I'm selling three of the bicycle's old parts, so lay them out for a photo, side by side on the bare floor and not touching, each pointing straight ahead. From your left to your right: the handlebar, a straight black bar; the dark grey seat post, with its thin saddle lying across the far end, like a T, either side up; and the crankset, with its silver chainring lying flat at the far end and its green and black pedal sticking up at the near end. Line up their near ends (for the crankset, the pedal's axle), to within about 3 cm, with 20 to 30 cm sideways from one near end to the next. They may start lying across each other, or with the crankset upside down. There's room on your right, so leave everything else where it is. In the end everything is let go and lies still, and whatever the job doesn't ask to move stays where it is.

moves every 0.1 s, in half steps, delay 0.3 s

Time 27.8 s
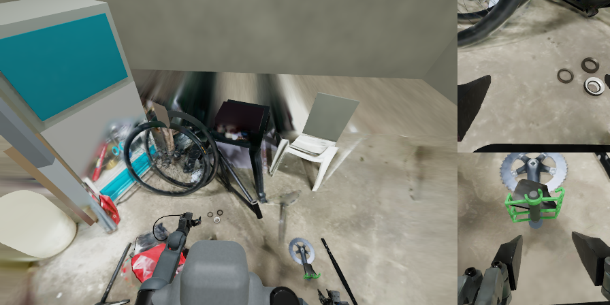C547 R642849303502573568600499498051e619711222 L446834410516560579598499481102e415789261

R496496506
R498498504
hold
hold
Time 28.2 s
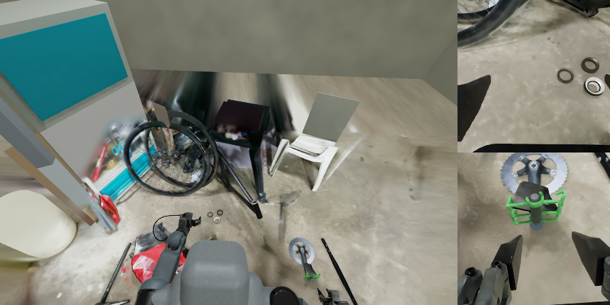C547 R642849303502573568600499498051e619711222 L446834410516560579598499481102e415789261

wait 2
L479500481498500502500
L459498465494498502500
L427498439490496505495
L414492424490496507495e434460441
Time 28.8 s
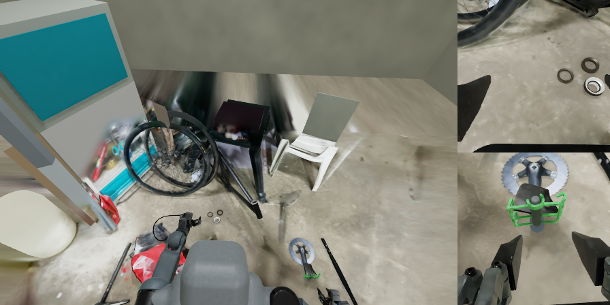C547 R642848304502573569600499498051e618711222 L445834409516560579598499480102e414788260

L400494415489496509492e421448434
L401494413489496509495
L401494413489496509493
L401494411488496507495e433428433
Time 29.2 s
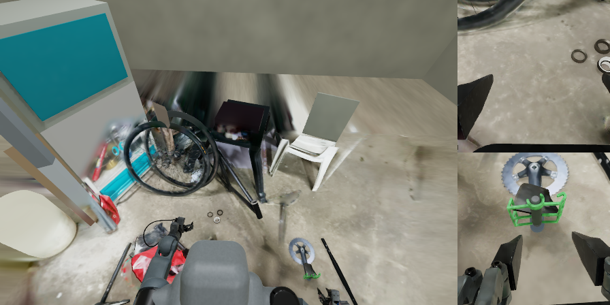C547 R642848304502573569600499498051e618711222 L431833397512565575599501483097e405783251

L397492411489496509493e427416437
L395494411487496511495
L399494411487496509493
L399494411489496509495e450402443
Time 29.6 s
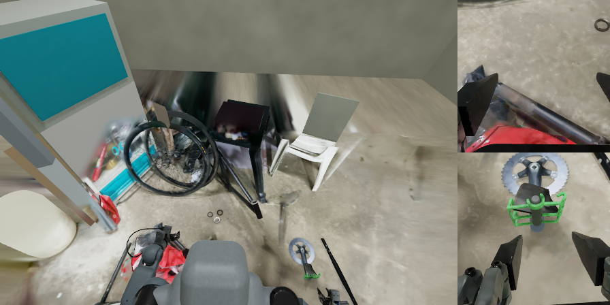C547 R642848304502573569600499498051e618711222 L412832380507571570599505485089e393771238

L397494411489496509493e446392450
L395496409487498511500
L397496409487498511494
L397496411487496511500
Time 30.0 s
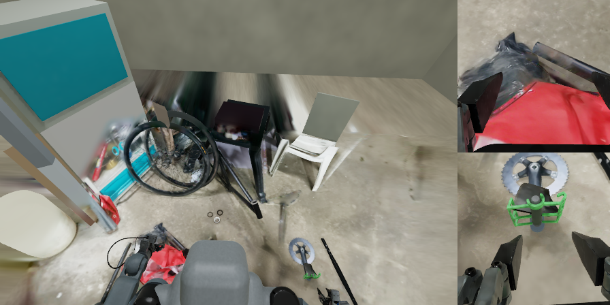C547 R642848304502573569600499498051e618711222 L392831363501577564599509488082e383754226

L395496409487496511493e480402467
L393494409489496511495e480400473
L393498407487496511493
L395498407487496509495
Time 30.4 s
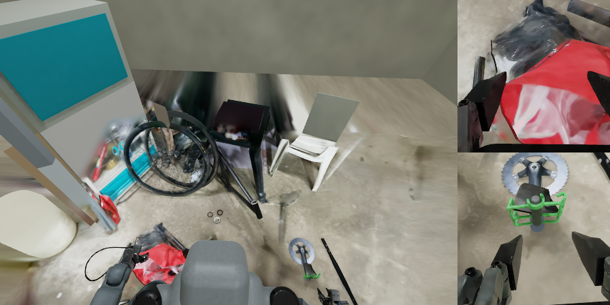C547 R642848304502573569600499498051e618711222 L373830346495582557598514488075e379737218

L393498407487496511493
L393502405487496511495
L401520407487496511494e496452494
L403536405487496513500e492464503
